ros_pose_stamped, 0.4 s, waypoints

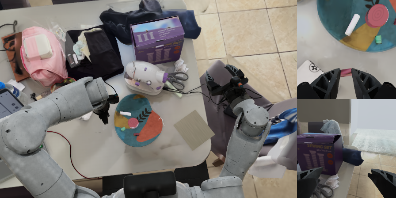R 463 -305 216, 93 27 -26, 27 -96 -3, 79. L 384 165 83, 1 -1 -100, -97 -25 0, 17. Camera 38 -6 1214, 32 -2 -95, -10 -99 -2
right_pose: {position: {x: 0.4634, y: -0.3055, z: 0.2164}, orientation: {x: -0.789, y: -0.099, z: -0.600, w: 0.093}}
right_gripper: {position: 0.0788}
left_pose: {position: {x: 0.3843, y: 0.1647, z: 0.0829}, orientation: {x: 0.789, y: -0.614, z: 0.005, w: 0.002}}
left_gripper: {position: 0.0167}

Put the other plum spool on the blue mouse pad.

left_pose: {position: {x: 0.3067, y: 0.0929, z: 0.0722}, orientation: {x: 0.786, y: -0.618, z: 0.002, w: 0.004}}
left_gripper: {position: 0.0100}
